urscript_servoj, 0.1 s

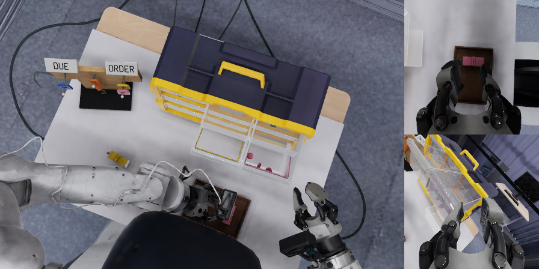R joints 16 -6 -71 -121 -63 36 -38, 321 -197 333, 72 70 -1, 56 -57 60, 30. L joints 58 -58 -10 -99 66 -15 -25, 220 -54 110, 5 -71 -70, -100 -7 0, 30. Camera 204 -8 1376, 14 5 -99, 36 -93 0
servoj([0.2831, -0.1068, -1.2352, -2.1063, -1.0926, 0.6197, -0.6636]) # right
rq_move(192) # right
servoj([1.0100, -1.0072, -0.1799, -1.7226, 1.1478, -0.2623, -0.4310]) # left
rq_move(192) # left

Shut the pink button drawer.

servoj([0.1674, -0.1788, -1.2324, -2.1681, -0.9539, 0.7465, -0.6771]) # right
rq_move(206) # right
servoj([1.0874, -0.8898, -0.2093, -1.8307, 1.1385, -0.1380, -0.4224]) # left
rq_move(190) # left
